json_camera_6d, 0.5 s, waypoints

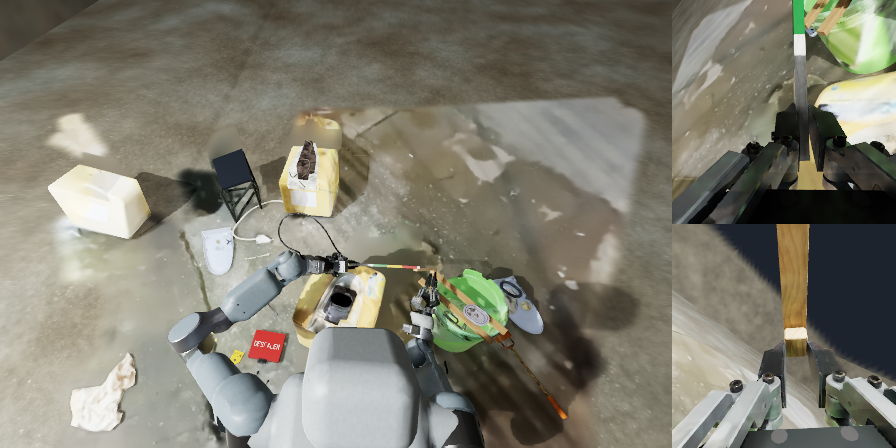R 382 199 1175, 27 -93 24, 61 -3 -79, 17. L 86 159 1177, 83 6 56, -3 100 -6, 9. Camera 1475, -1 -62 -79
{"right": {"position": [0.382, 0.199, 1.175], "rotation": [-0.746, -0.361, -0.559, 0.608, -0.027, -0.794], "gripper": 0.017}, "left": {"position": [0.086, 0.159, 1.177], "rotation": [0.557, -0.037, -0.829, -0.029, 0.998, -0.064], "gripper": 0.009}}

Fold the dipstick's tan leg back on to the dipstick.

{"right": {"position": [0.312, 0.187, 1.172], "rotation": [-0.109, -0.385, -0.916, 0.994, -0.067, -0.090], "gripper": 0.000}, "left": {"position": [0.108, 0.173, 1.194], "rotation": [0.319, -0.127, -0.939, 0.063, 0.992, -0.113], "gripper": 0.000}}
